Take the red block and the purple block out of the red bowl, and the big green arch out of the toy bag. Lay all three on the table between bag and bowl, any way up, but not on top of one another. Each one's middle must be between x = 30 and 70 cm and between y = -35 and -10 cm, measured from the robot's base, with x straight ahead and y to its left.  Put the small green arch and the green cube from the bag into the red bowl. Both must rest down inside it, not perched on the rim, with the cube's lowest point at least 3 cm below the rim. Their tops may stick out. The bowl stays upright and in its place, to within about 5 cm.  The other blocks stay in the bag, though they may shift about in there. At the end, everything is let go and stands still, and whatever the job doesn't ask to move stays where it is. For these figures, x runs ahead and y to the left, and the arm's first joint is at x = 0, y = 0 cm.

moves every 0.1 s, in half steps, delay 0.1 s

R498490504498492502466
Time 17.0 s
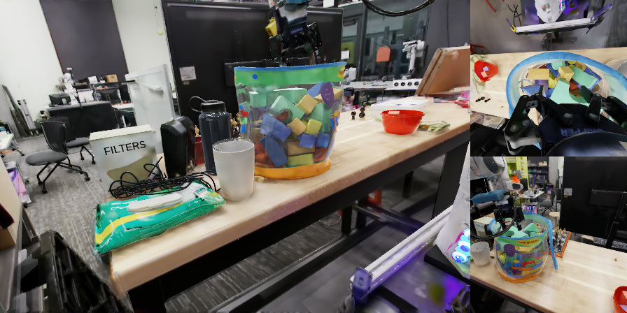C519 R547502409524597505415523452087e621428328

R494478506498486502466
R488470512496470504468
R484466514494458506478
R480470516492450508488
R478474518492448508500
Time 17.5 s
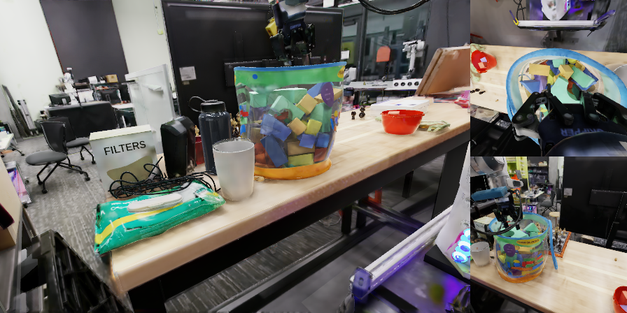C519 R545498411521598507426520436053e621428328

R474482518490446510500
R470488518490444510500
R468492518490444510500
R466496516490444510500
R466498516490444510500
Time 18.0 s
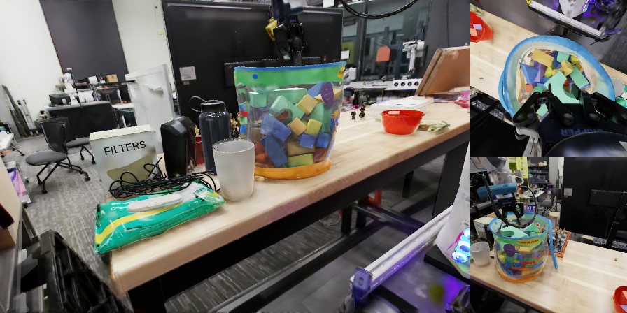C519 R541496414514599507450514414053e622428330

R466498516490444512500
R466498516490444512500
R466500516490444512500
R464500516490444510500
R464500516490446510500
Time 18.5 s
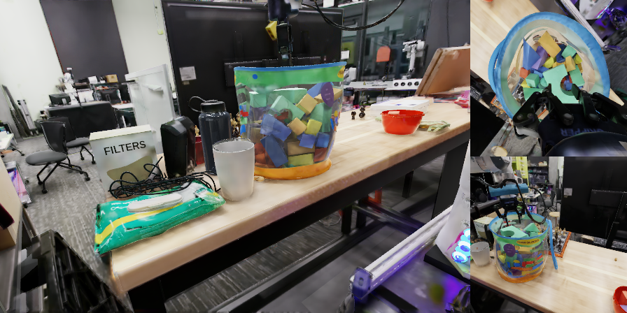C519 R537497416507600506478507403053e622427333

R470500514492460508500
R472500514494466508500
R474498514494470508500
R474498512496472508500
R474496512496472508500
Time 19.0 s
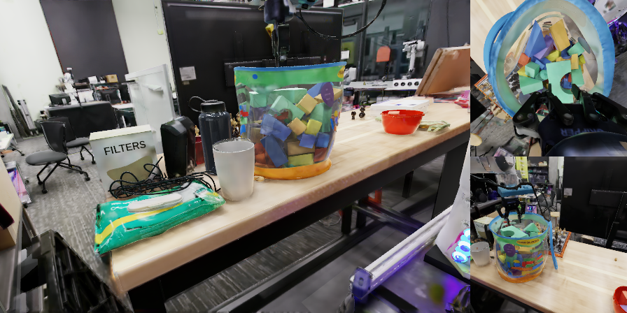C519 R533497418503600503501503400053e621427336

R474496512496474508500
R478496510496480506500
R480496510496484506500
R482496510496486506500
R484496508498490506500
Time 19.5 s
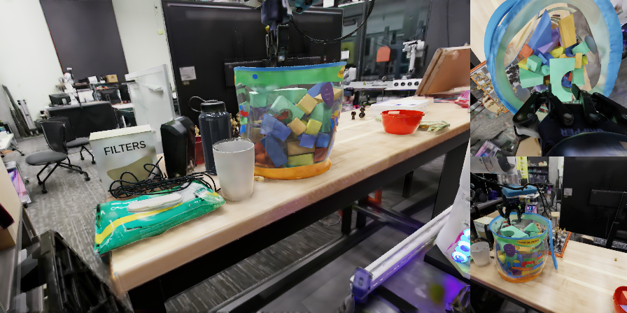C519 R531498419501600501511501401053e620427338

R486494508498494504500
R488494506500496504500
R490494506
R490496504
R492496504
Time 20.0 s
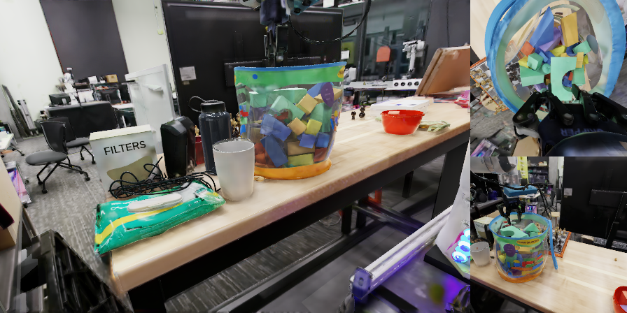C519 R530497419501600501513501401053e619427339

R492496504
R494498504
R496498502
hold
hold
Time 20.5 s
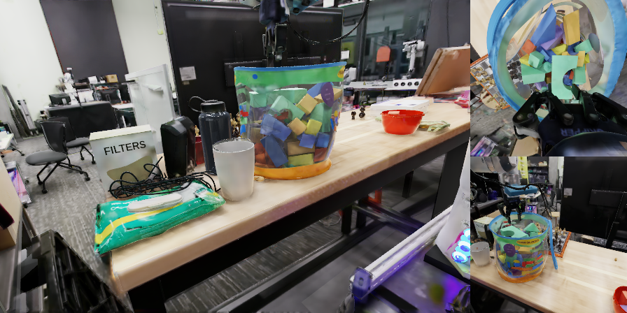C519 R529497420499600501514501401053e619427339

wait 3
R500524500
R500548502
R500548500
R502560498
R504558498
R506556496
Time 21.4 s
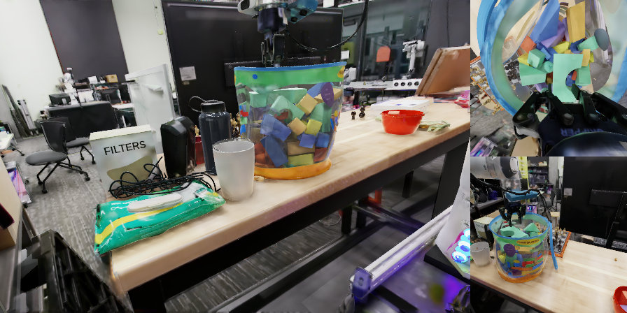C519 R528505421500600501514501401053e618427341

R508544494
R508538494
R508532494
R508530494
R508528494
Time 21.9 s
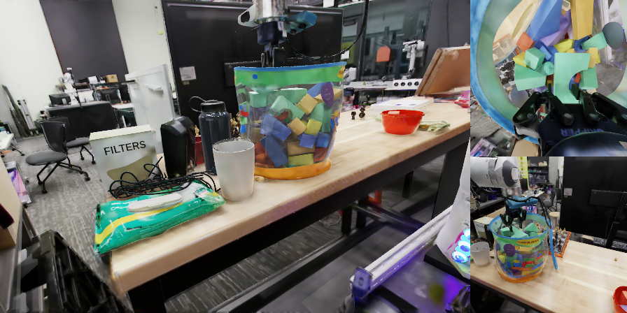C519 R528510421500600501514501401053e617427341

R508524494
R508522494
R508524496
R508524496
R508520496
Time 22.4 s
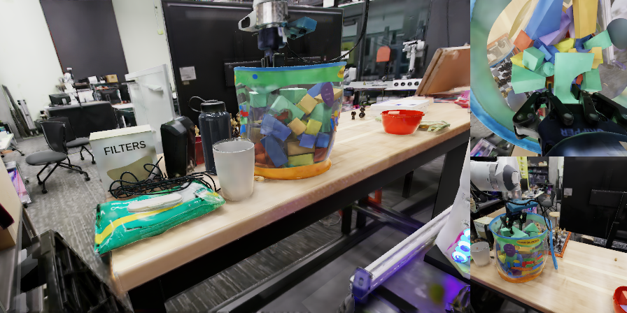C519 R528514421500600501514501401053e617427342

R508514494
R508510494500500500460
R508506494500500500460
R508506496500500500460
R508506496500500500460
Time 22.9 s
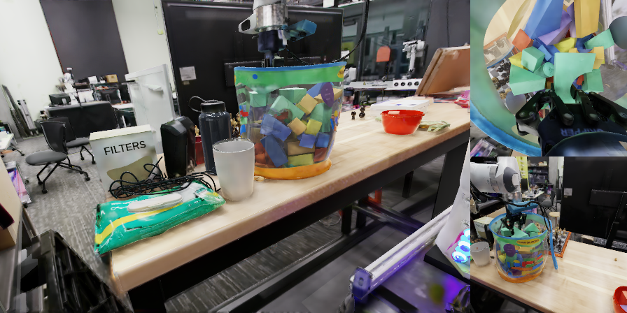C519 R528514421500600501514501401031e616427342

R508506496500500500468
R506504496500500500469
R506504496500500500469
R506502496500500500469
R506502496
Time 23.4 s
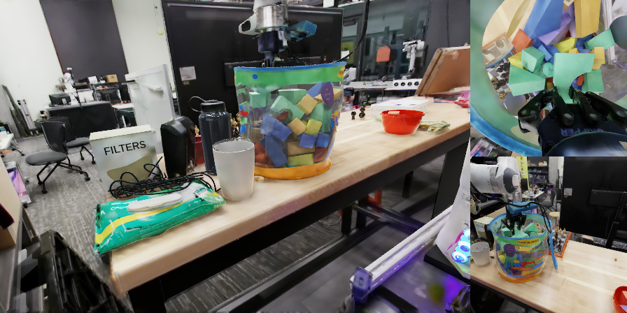C519 R528515420499600501514501401031e617427342

R506502496
R506502496
R504502498
hold
hold
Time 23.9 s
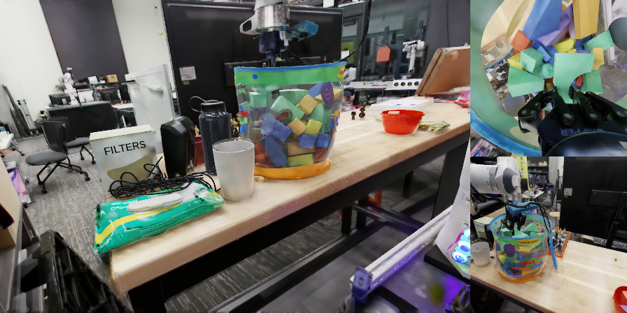C519 R529515420499600501514501401031e617427341

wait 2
R500476502
R500452502
R504428504
R508404508
R520382520500504500490
R532370530
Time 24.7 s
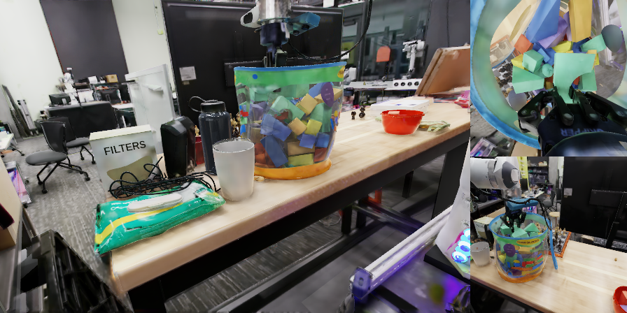C519 R530507420499600501513501401031e619427340

R557368549500506500490
R575372565500506498490
R583396571500506498490
R581420571500506496490
R577438567500506494490
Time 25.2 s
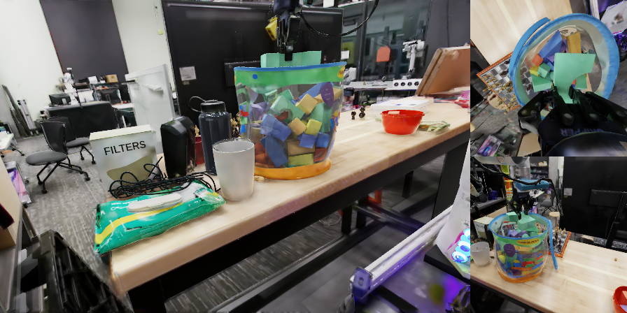C519 R542488430497600501509501400031e622427338

R557456549500504494490
R557462551502502492490
R561466555502502492490
R571466563502504492490
R559470555500504492490
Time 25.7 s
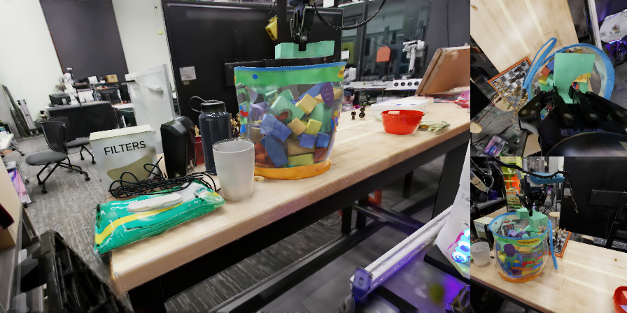C519 R554483438496600501507501400031e623427339

R563472559500504492490
R565476563500504492490
R573478569500506492490
R559480559500504492490
R563482561500506492490
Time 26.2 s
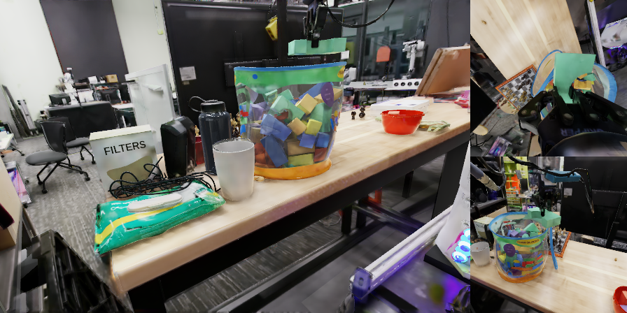C519 R566482447496600501504501400031e623427340

R565486561500504492490
R575488567500506492490
R563488557500504492490
R565496559500504492490
R565502561500504490490
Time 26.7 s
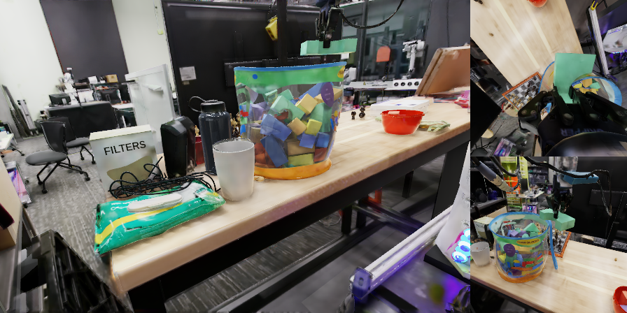C519 R578482455496600500501500400030e623427343

R571510567500506490490
R559506559502506492490
R559512563502506492490
R561516565504504492490
R569522571504504494490
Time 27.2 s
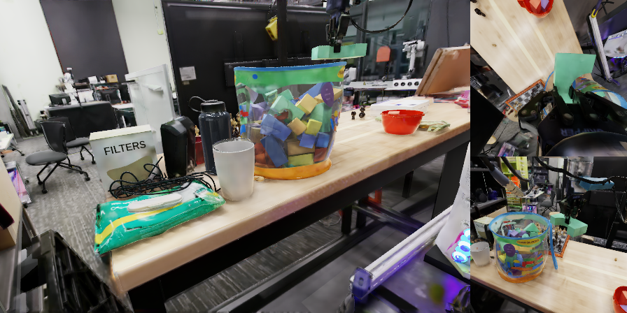C519 R589487461497600499498499400030e622427347

R557516563504504494490
R557522561504504494490
R555528561504506494490
R559536565504506494490
R547530555502504494490
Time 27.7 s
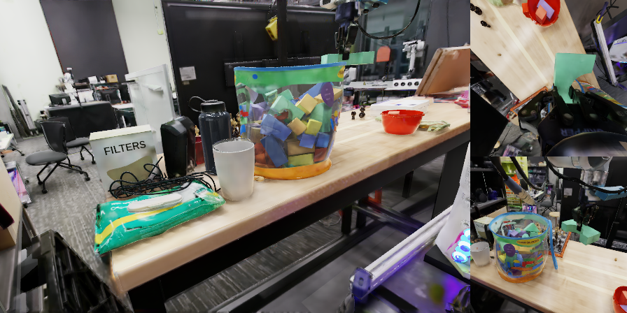C519 R601494470498600500495500400030e620428352

R545542552502504496490
R539552550502504496490
R541564552502506498490
R530552542
R528560540
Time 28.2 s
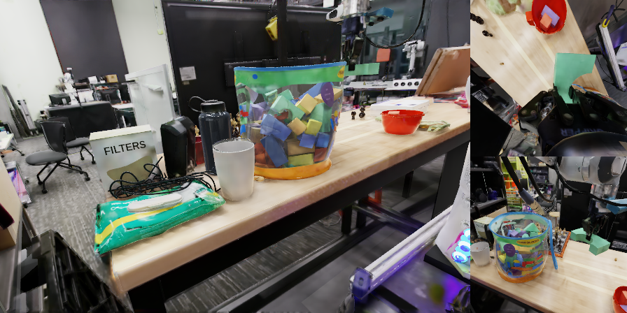C519 R609505476499600499492499400030e619428357

R524566536502504498490
R524576536504504498490
R518562532
R516566530502504498490
R514570528
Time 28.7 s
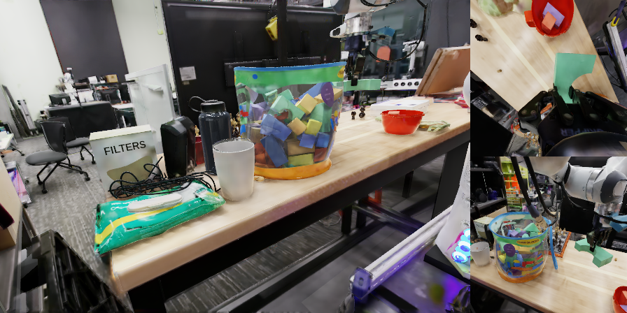C519 R614518479499600500489500401030e617429362

R514580530502504498490
R512564526
R510570524
R508574524504504498490
R508582524
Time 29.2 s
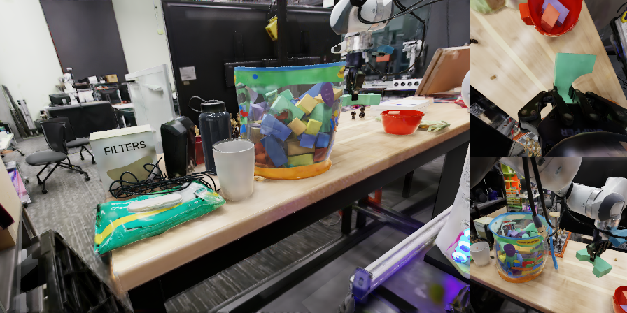C519 R616533481499600500487500401030e615431367

R506566522
R504570522502502498490
R502572522
R502570522502502498490
R502568520
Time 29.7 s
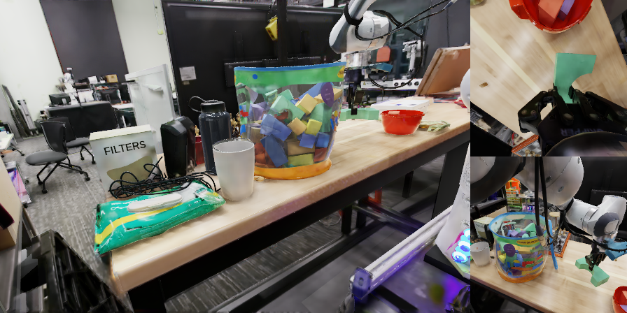C519 R617546481500600500485500401030e613433371

R500560522
R498550522502502500490
R496532522
R496526520
R496520520
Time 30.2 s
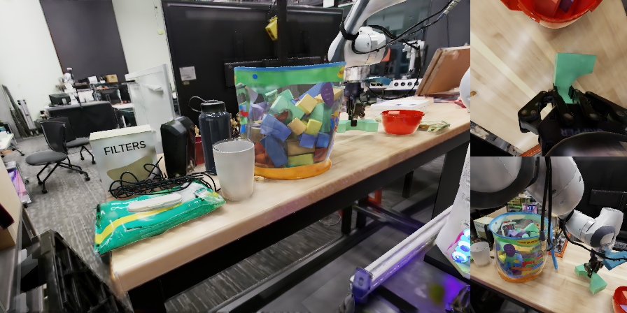C519 R618556481500600499483499401030e611435376

R494520520
R494520518
R494514518
R494514518
R492514518
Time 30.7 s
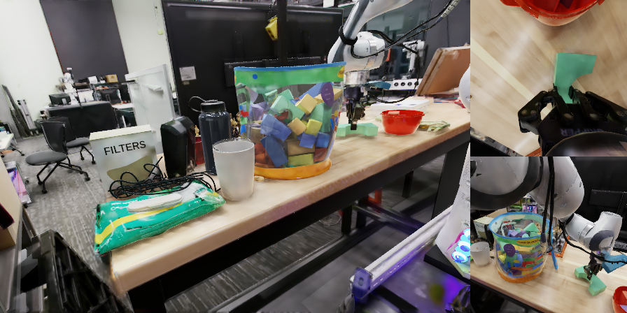C519 R618559481500600499483499401030e610436378

R492516520
R492512518
R494508518
R494502518
R494500518
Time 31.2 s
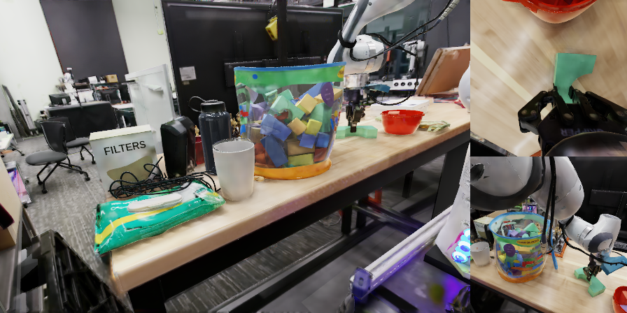C519 R618561481500600499483499401030e610437379

R494500518504498498525
R494500518504498498525
R494500516502498498525
R498500512500498498518
R500500510500498498509
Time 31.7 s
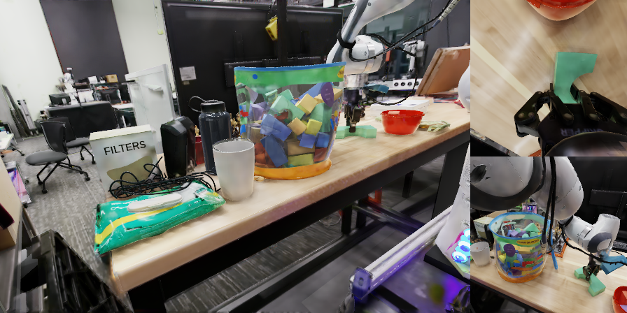C519 R617561482500600501484501401055e610437379

R504498510
R504498506
R504498504
hold
hold
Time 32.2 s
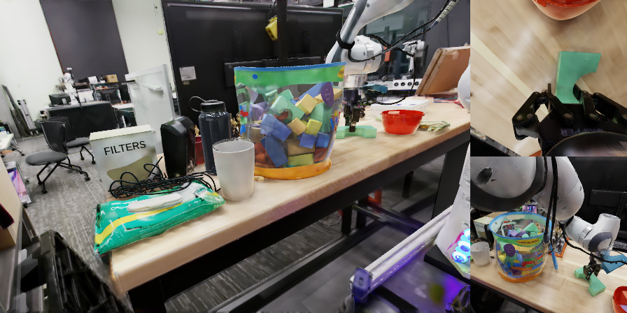C519 R617561484500600501484501401055e609437380

hold
R500500496
R500500496
R500498496
R498500496
R498500496
R498498496
R498498496
hold
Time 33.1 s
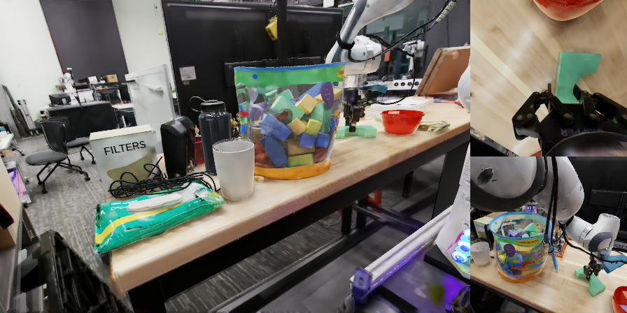C519 R617561484501600501485501401055e609437380

hold
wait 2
R500474500
R500450500
R514412498502512500500
R528384494504522500500
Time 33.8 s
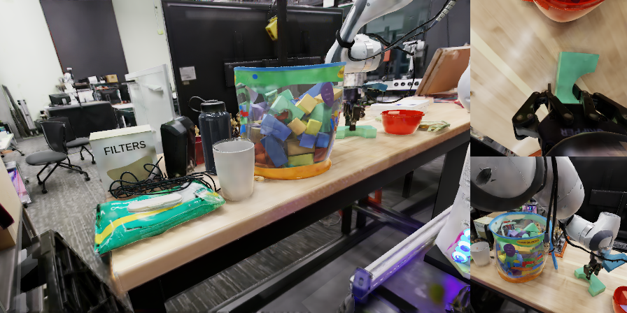C519 R617558484501600500485500401055e611436378

R558372487506532500500
R578372481508538500500
R598388477508544498500
R608404475508546498500
R604430477508544498500
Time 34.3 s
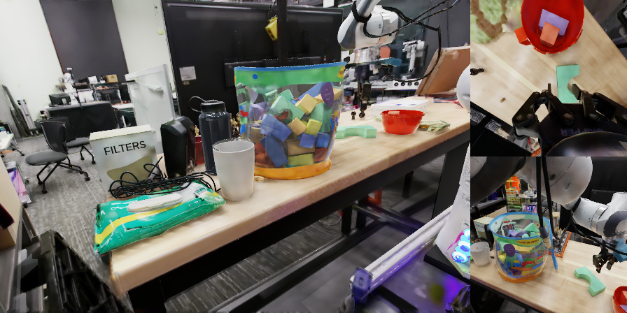C519 R632535483504600504463505407055e616432369

R596452481506540498500
R580468485506534498500
R570488489504528498500
R560502491504522500500
R552510495502518500500
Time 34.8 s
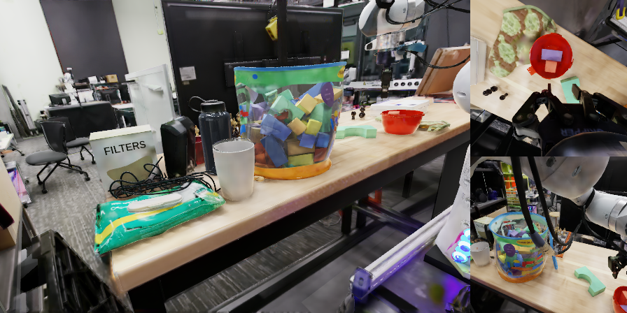C519 R649529480506600506446508416055e621430364

R540510500504514500500
R528518504504512500500
R520524506504510498500
R516530510504510498500
R516532510504508498500
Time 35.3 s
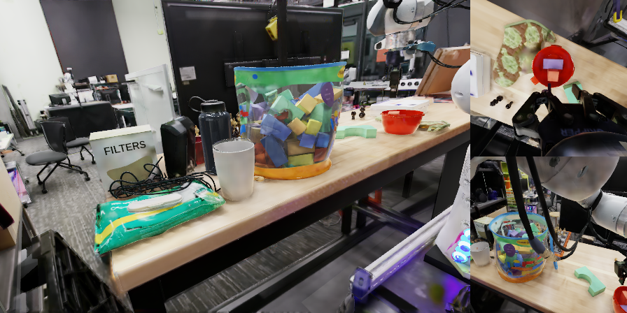C519 R655530479507600505441508420055e621430364

R516530510506508500500
R514530510506508500500
R510530510506508500500
R506528510506506500500
R502524510506506502500
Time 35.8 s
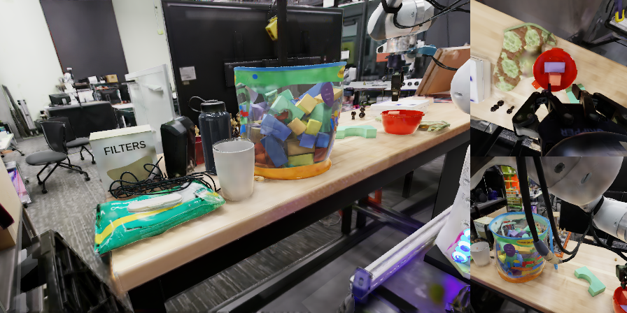C519 R657533479508600505439509422055e621431366

R500520510506504502500
R500516510506504502500
R498512510506504502500
R498512510506504502500
R498512510506504502500
